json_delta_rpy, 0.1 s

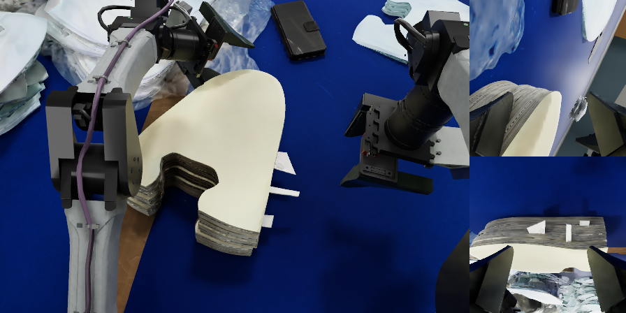R 327 -164 152, 3 16 -99, -98 19 0, 87. L 577 19 88, 39 -75 -54, 27 -47 84, 87. Camera 1 0 711, 50 3 -86, 1 -100 -2

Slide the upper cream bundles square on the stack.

{"left": {"position": {"x": 0.3, "y": -0.2, "z": 0.4}}}
